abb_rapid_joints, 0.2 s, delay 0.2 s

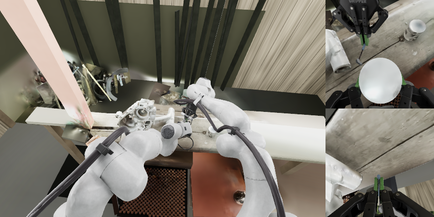R joints 4 59 9 -52 13 94 52, 684 -143 111, -34 31 -89, -67 -74 0, 6. L joints -48 27 8 -121 -6 188 1, 569 -113 156, 53 -38 -76, -58 -81 -1, 69. Camera -44 59 1086, 66 -2 -75, -2 -100 2
T_ROB_R: MoveAbsJ [4.3,59.2,9.5,-52.0,13.3,93.8,52.1], vmax, fine, tool0;
T_ROB_R: g_MoveTo 6.0;
T_ROB_L: MoveAbsJ [-48.3,27.3,8.3,-120.5,-5.5,188.1,1.3], vmax, fine, tool0;
T_ROB_L: g_MoveTo 69.1;

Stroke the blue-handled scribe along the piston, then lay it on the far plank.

T_ROB_R: MoveAbsJ [4.4,59.0,9.5,-52.4,13.0,94.4,52.0], vmax, fine, tool0;
T_ROB_R: g_MoveTo 0.2;
T_ROB_L: MoveAbsJ [-49.1,28.7,9.0,-119.5,-6.0,188.5,0.5], vmax, fine, tool0;
T_ROB_L: g_MoveTo 28.1;
